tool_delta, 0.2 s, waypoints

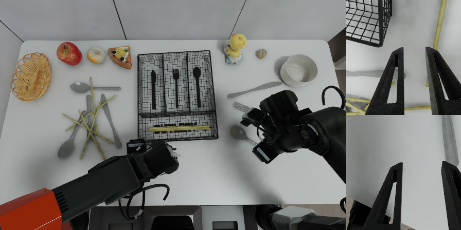R 265 601 78, 0 100 0, 76 0 64, 26. L -84 622 57, -2 94 35, 11 35 -93, 14. Camera 699, 1 96 27, 100 -1 0

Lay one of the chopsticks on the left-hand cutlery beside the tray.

R500500500500500500501 L460479516489495476499
